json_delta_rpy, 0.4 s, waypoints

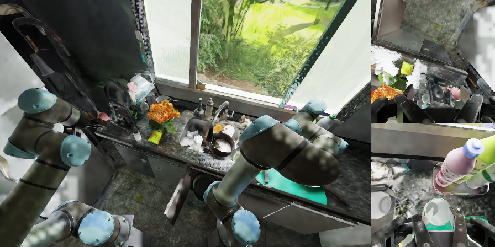R 511 -726 192, 27 -21 -94, -34 -93 11, 50. L 372 364 400, 43 0 -90, -2 100 0, 88. Camera -92 -57 959, 66 0 -75, 0 -100 0

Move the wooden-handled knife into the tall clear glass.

{"right": {"position": {"x": -2.0, "y": 2.0, "z": 8.0}, "rotation": {"roll": 0.5, "pitch": 0.0, "yaw": -0.1}, "grip": 0.60}, "left": {"position": {"x": 0.0, "y": 0.0, "z": 0.1}}}
